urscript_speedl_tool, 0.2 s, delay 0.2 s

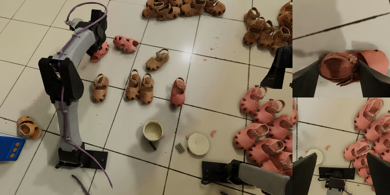R 363 403 185, 1 88 47, 100 2 -7, 86. L -329 641 518, -66 65 38, 51 1 86, 63. Camera 707, -5 94 34, 100 5 0

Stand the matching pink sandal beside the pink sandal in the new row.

speedl(in_tool([0.000, 0.000, 0.000, 0.00, 0.00, 0.00]), a=5) # right
rq_move(1) # right
speedl(in_tool([0.094, -0.003, -0.125, -0.12, -0.01, 0.05]), a=5) # left
rq_move(91) # left
